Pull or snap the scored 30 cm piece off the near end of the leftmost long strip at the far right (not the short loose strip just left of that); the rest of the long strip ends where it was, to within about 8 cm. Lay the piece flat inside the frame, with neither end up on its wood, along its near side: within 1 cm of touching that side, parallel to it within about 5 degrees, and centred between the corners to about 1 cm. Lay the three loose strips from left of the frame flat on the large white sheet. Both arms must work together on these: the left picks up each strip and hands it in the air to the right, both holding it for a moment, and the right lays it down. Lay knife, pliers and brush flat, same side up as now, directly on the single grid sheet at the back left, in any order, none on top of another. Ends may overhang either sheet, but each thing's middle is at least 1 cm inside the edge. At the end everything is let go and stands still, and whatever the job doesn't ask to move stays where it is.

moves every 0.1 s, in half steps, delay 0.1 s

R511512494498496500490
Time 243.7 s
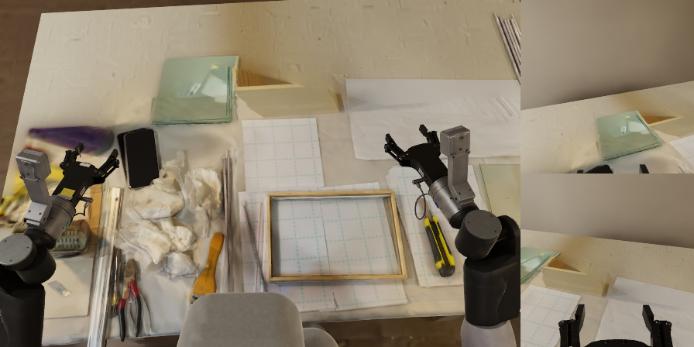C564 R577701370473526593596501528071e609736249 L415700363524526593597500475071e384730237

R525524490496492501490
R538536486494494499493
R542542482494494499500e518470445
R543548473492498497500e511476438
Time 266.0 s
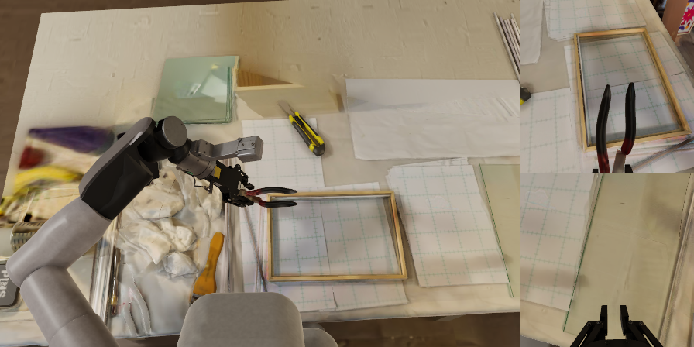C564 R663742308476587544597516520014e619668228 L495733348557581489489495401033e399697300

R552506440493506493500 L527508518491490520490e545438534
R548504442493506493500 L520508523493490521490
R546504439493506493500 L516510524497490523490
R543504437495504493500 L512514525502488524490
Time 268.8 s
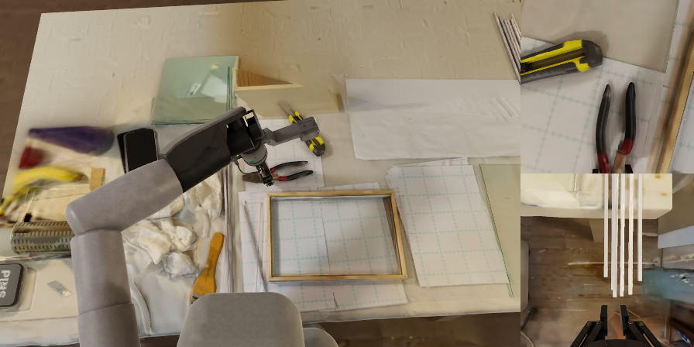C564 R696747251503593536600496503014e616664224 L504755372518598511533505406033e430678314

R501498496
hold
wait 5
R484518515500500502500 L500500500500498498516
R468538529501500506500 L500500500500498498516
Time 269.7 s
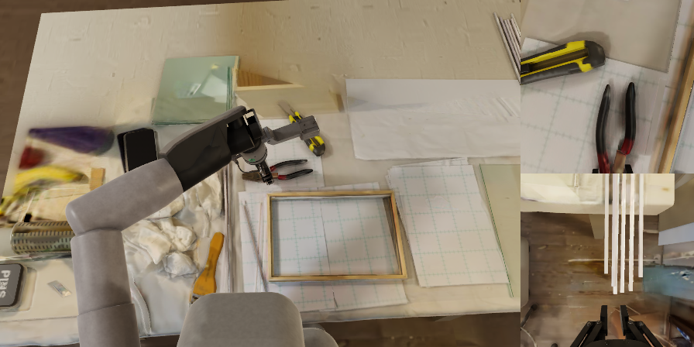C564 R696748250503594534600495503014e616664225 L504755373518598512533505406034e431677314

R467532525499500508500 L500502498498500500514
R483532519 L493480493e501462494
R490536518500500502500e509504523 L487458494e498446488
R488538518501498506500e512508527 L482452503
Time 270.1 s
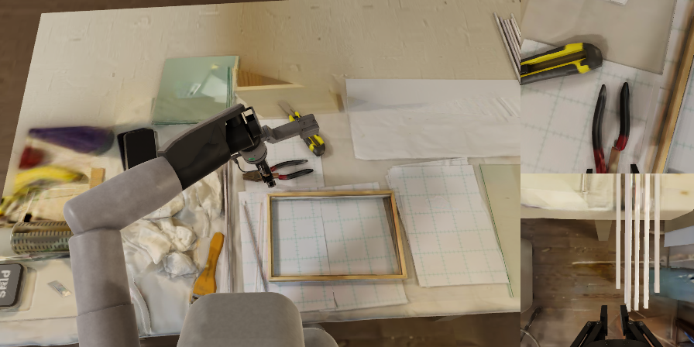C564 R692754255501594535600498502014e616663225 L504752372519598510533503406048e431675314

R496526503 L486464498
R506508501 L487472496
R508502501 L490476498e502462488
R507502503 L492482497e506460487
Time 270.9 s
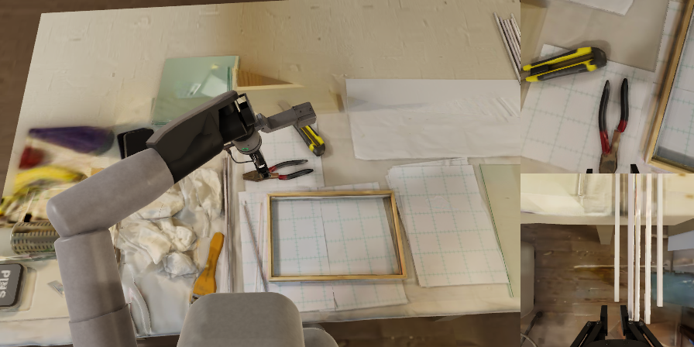C564 R693758257499594535600500503014e619666231 L501741371518598511533505406048e431662310

R504504501 L494496499e510470488
R503502508 L492500501
R501502506 L496504499
L500504498
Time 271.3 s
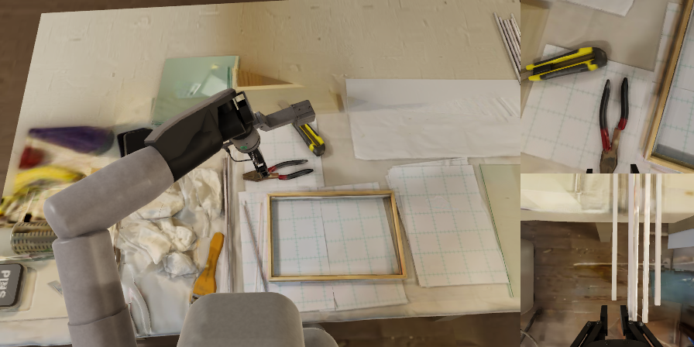C564 R694758257499594534600500503014e620667232 L500739372518598511533505406048e432658308

L499504496
L500504498
L498504498
L498504498
L498504498
L498504498
L498504498
L500504498
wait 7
R500500526502500500500
R499500549506500499500
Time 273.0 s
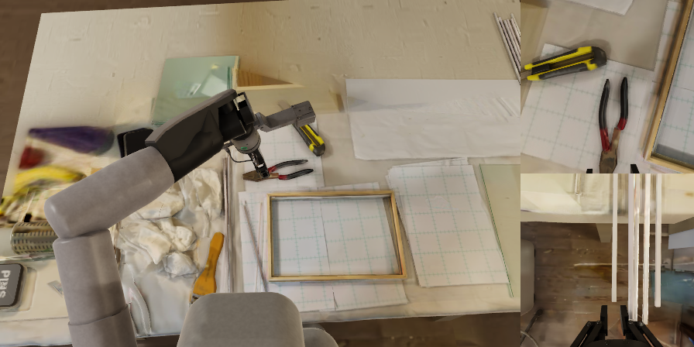C564 R694758258499594535600500503014e620667233 L501740371518598511533505406048e432659309

R495502551
R496500529
R497500523504500499500
R497502523
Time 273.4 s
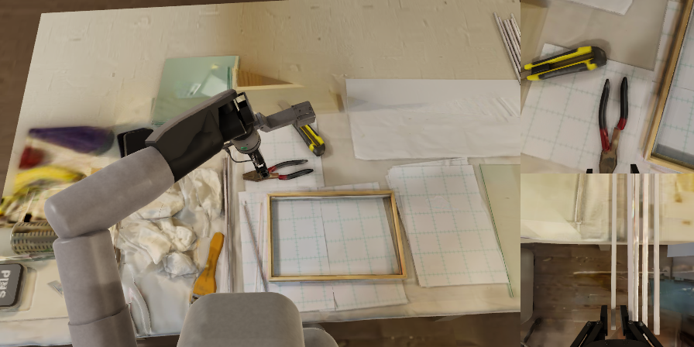C564 R694758266499593538600500503014e620666234 L500740371518598511533505406048e432659309

R498500525504500501500
R499498520
R500500516504500499500
R500500514
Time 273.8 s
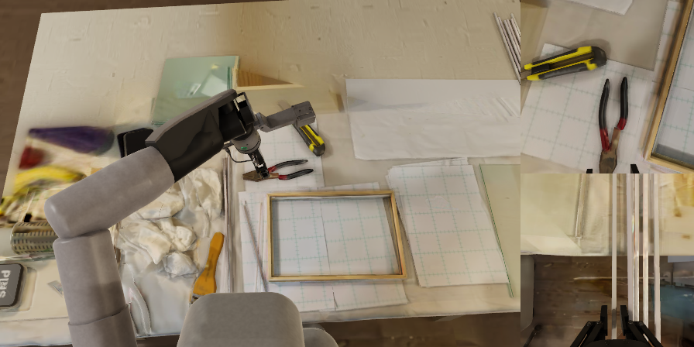C564 R693758270499592540600500503014e620666235 L500740371518598511533505406048e432659309

R498502514e502498514
R498500514502498500500e502498516
R497504508
R499502506
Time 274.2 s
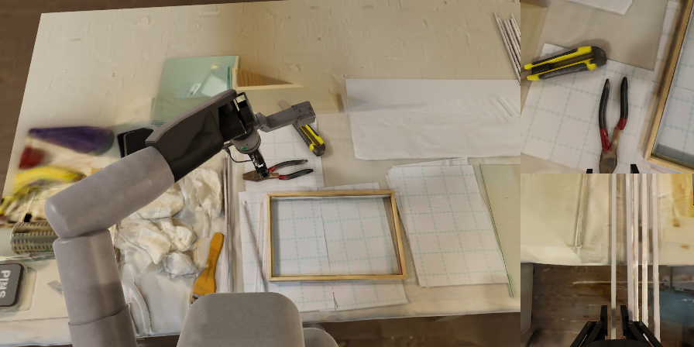C564 R693758273499591542600500503014e620666236 L500740371518598511533505406048e432659309

hold
hold
hold
hold
R502500498500500500486
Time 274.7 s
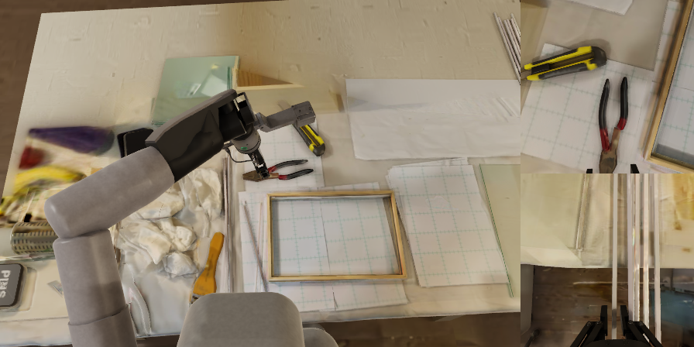C564 R693758274499591542600500503014e621666236 L500740371518598511533505406048e432659309

R502500498502500500486
R500500500502500500495
hold
hold
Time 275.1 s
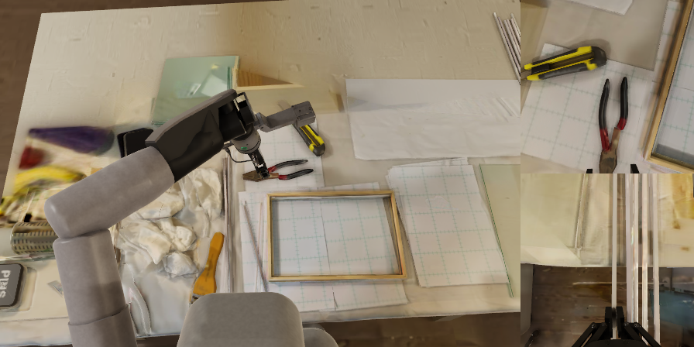C564 R693758274499591542600500503005e620666237 L500740371518598511533505406048e432659309

hold
R498474502488500500497
R498448502476500500497
R501434506471500496497
R501434510471498494497
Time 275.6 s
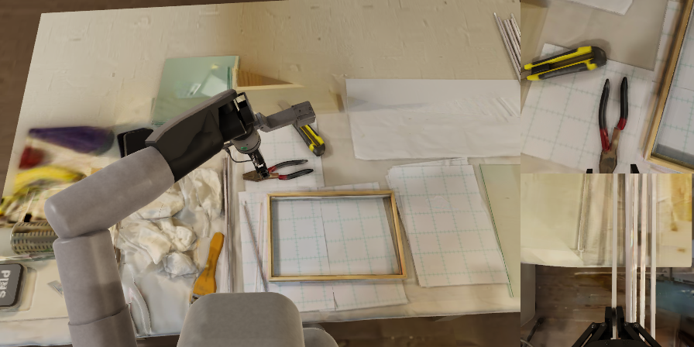C564 R693752274499595532600500503005e619662239 L500740371518598511533505406048e432659309

R500436512473496492497
R500436514472496488497
R499438518470496486497
R499438522472494486497
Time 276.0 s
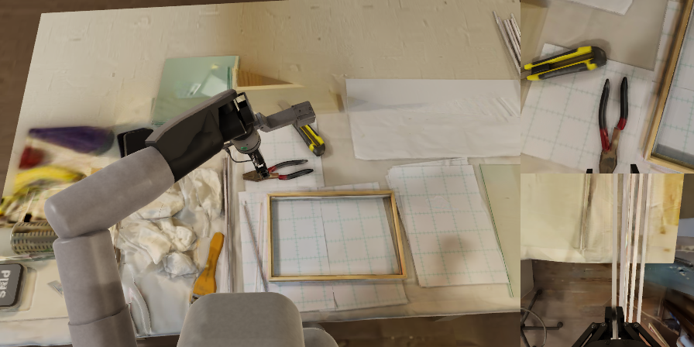C564 R693739277505599512600494505005e616654244 L500740371518598511533505406048e432659309

R501446504497496490497
R497450496528498496497
R496470503530500500497e506548390
R494486515520500501497e503528449
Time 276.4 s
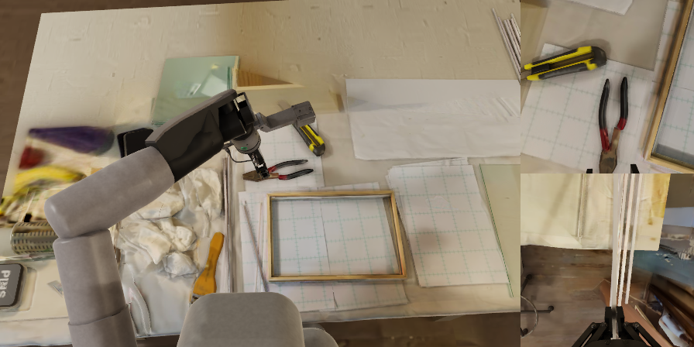C564 R694729275512599509599488507005e614654235 L500740371518598511533505406048e432659309

R495496509506498501497
hold
hold
hold
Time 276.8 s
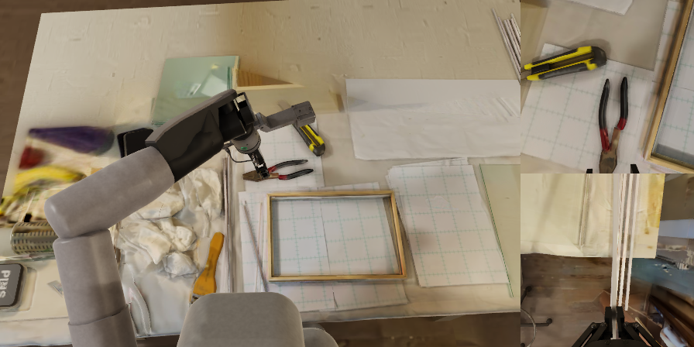C564 R693728276511598514599488507005e615657229 L500740371518598511533505406048e432659309

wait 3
R492506529502498502497
R486512559507496505497
R482518571507494507497
R489512546505496505497
R482510545505494505497
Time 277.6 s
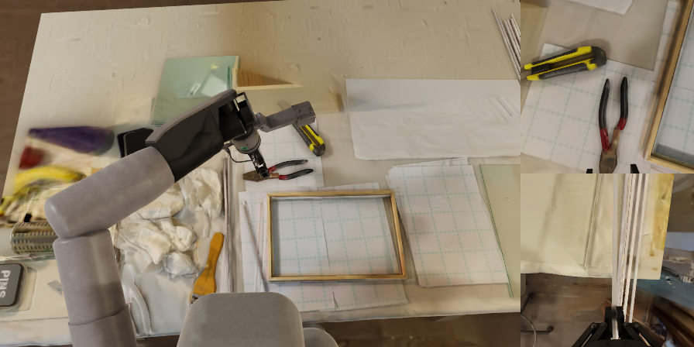C564 R691730286508598518599490510005e617659233 L500740371518598511533505406048e432659309

R476512556507492505497
R469516567509490507497
R480512545507492503497
R474512542505490503497
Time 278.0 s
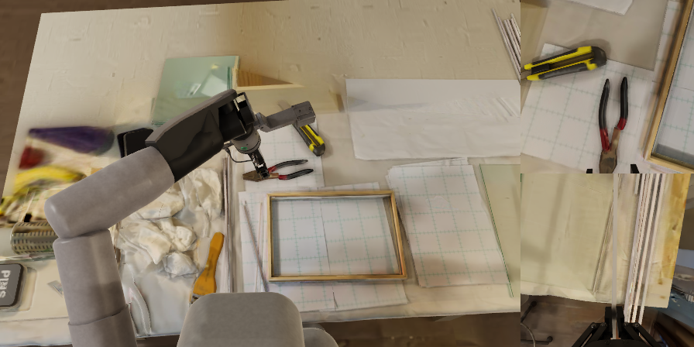C564 R687732297503597523599493515005e619662235 L500740371518598511533505406048e432659309

R461512550507484505497
R454516559509480505497
R471510539507488503497e501498510
R463508534505486503497e499494506
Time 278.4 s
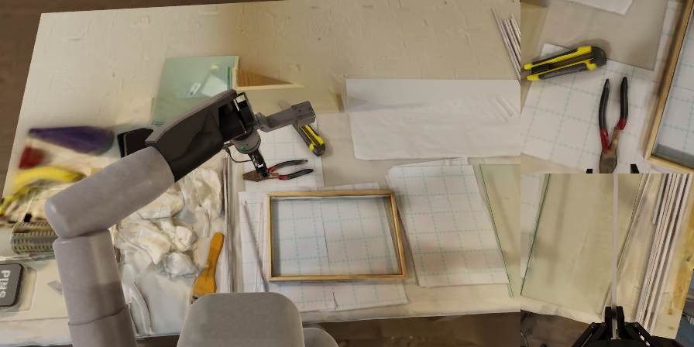C564 R680735306498596528597495525005e619663236 L500740371518598511533505406048e432659309

R452510533503480504497
R441510541507476505497
R437510536505474505497
R432508532505474503497
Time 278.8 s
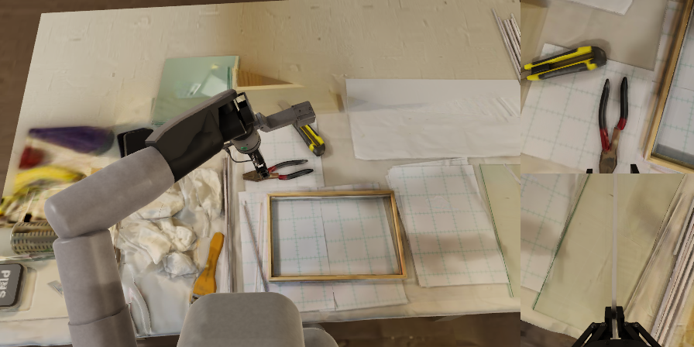C564 R670736314491595531592497539005e619663237 L500740371518598511533505406048e432659309

R433506528505474503497
R434504522503474504497
R432502518501474504497
R432502518503476504497
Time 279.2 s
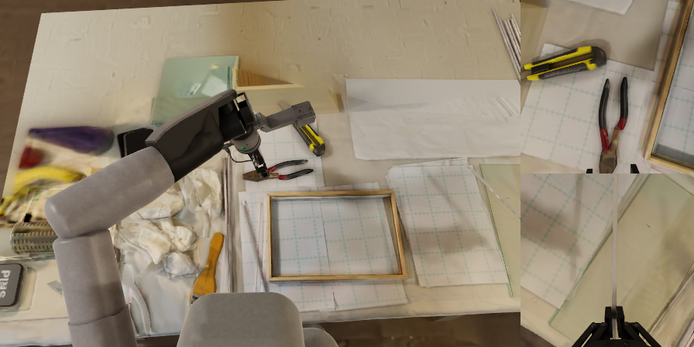C564 R656738319482594530583498555005e619663236 L500740371518598511533505406048e432659309

R431500514503476504497
R429500512501476504497
R429500511499474504497
R428500509499474504497
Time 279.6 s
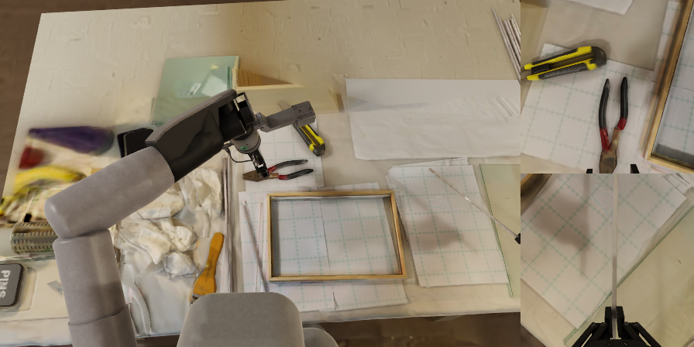C564 R642738322475593527572500569005e619663235 L500740371518598511533505406048e432659309

R427502509501474504497
R424504507501474504497
R452502503498484502497
R450502501498486502497
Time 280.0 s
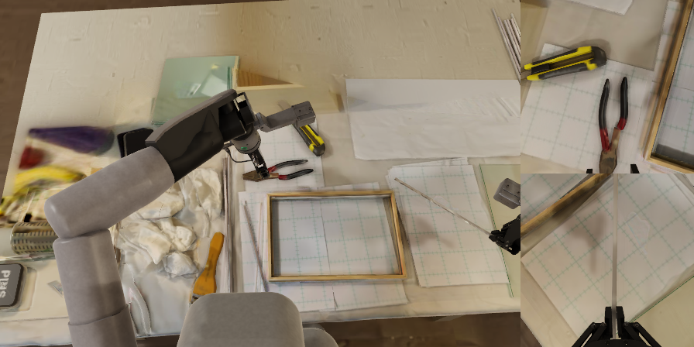C564 R628739324468592522559501580005e619663236 L500740371518598511533505406048e432659309

R436502501499480504497
R425502501499476504497
R452502501501484504497e497492508
R449504497501484504497e497490507
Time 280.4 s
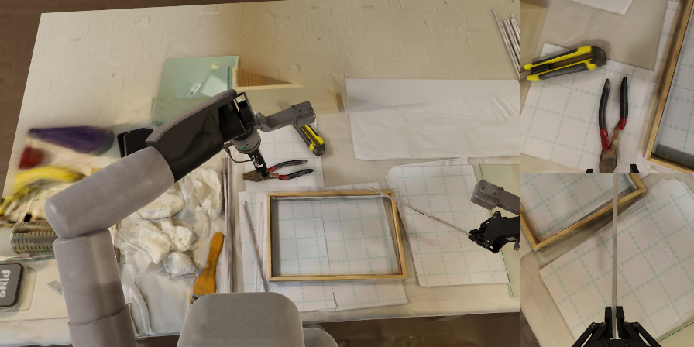C564 R616739324463591517548503588005e619663236 L500740371518598511533505406048e432659309

R440504493498480502497
R426502493498476502497
R451502495498484502497
R450504491501484504497
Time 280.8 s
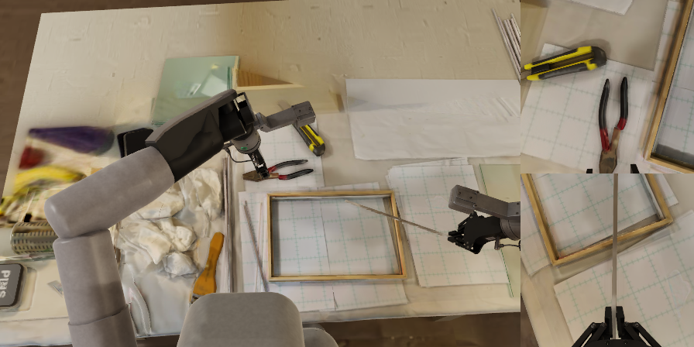C564 R604739323460591511536504593005e619663237 L500740371518598511533505406048e432659309

R438506489501480504497
R423506487501478504497
R450504491500486502497
R454504487502484502497
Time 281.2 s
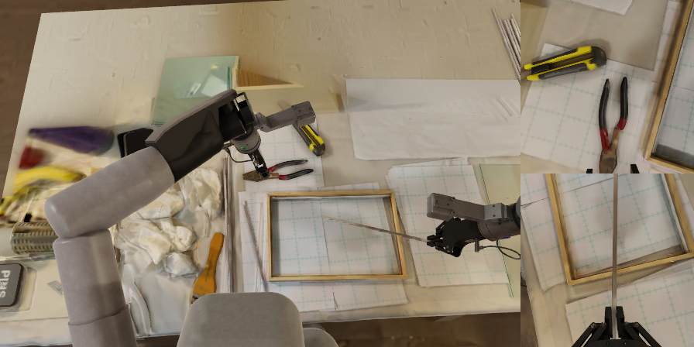C564 R593740321456590506523505597005e620663238 L500740371518598511533505406048e432659309

R441506482502480502497
R432506478502478502497
R451504485502486502497e498494502
R461504485502488502497
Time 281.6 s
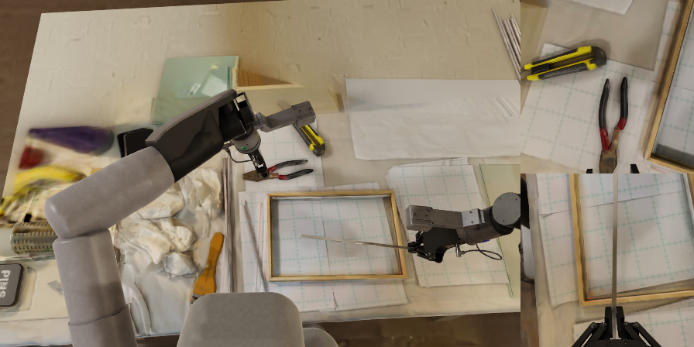C564 R582741317455589502511503599005e620664238 L500740371518598511533505406048e432659309

R467506481502488500497
R469506482502490500497
R476504485502492500497
R480504489502492500497
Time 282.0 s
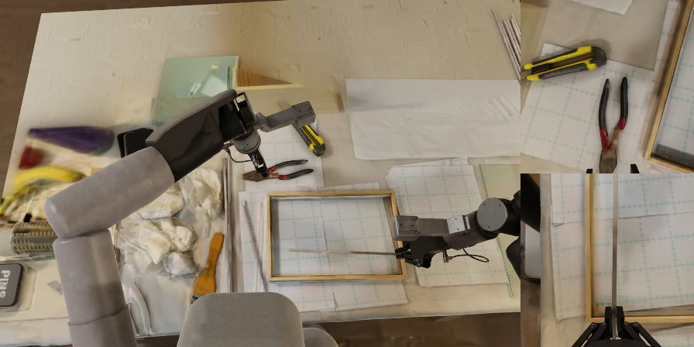C564 R575742314454589500503502600005e620663238 L500740371518598511533505406048e432659309

R484504490502494500497
R487502492
R489502492502496500497
R489502494
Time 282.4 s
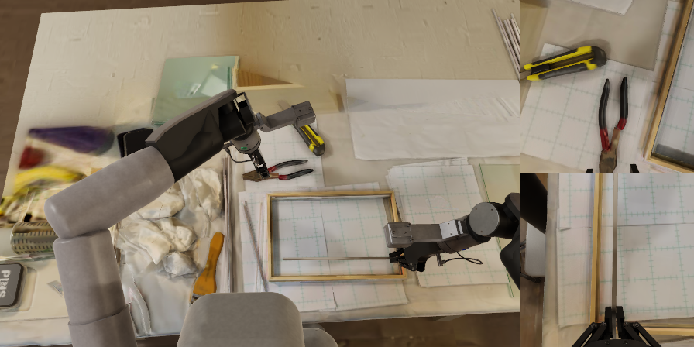C564 R572742312454589499499501600005e619663237 L500740371518598511533505406048e432659309

R489502494502496500497
R491502495
R495502497
Re504508499
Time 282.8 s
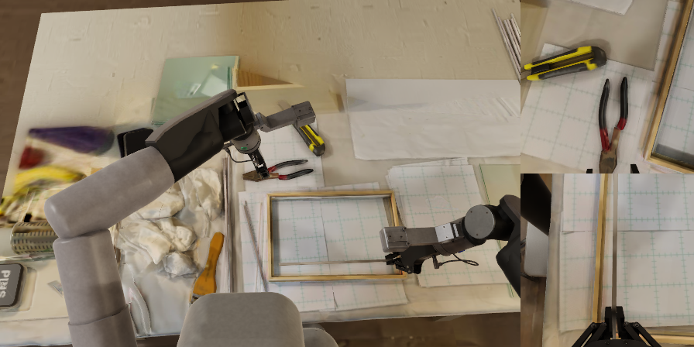C564 R570743311454589499496500600005e619663237 L500740371518598511533505406048e432659309

Re504508499
hold
hold
hold
